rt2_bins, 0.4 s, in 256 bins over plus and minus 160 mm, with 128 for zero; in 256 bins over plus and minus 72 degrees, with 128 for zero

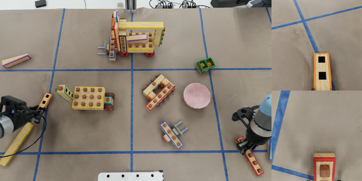R 203 -496 20, -39 -15 -91, 36 -93 0, 48. L 394 415 20, 54 -21 -82, -36 -93 0, 31. Camera 186 -21 805, 35 -1 -94, -2 -100 0

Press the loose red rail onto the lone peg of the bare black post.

0 128 128 128 128 128 128 129 128 128 128 128 128 128 254
